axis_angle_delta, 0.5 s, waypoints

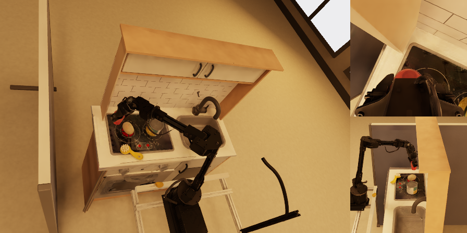R 325 221 92, 28 13 -95, 40 -92 -1, 42. Camera -191 503 912, 46 -48 -75, -27 -88 40

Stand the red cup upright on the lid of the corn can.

position: -1.1 -11.5 1.8; rotation: 0.96 0.22 0.20 0.4; gripper: 3.0
